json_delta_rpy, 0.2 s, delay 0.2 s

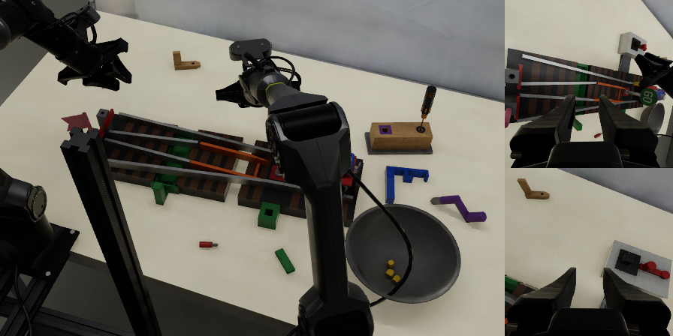R 438 24 125, 58 29 -76, 49 -87 3, 31. L 292 247 207, 40 -43 -81, 28 -78 56, 28. Camera -360 -317 960, 57 25 -78, 40 -92 0

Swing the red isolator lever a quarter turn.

{"right": {"position": {"x": 19.0, "y": -20.4, "z": 3.4}, "rotation": {"roll": -0.7, "pitch": 2.8, "yaw": -4.8}}}
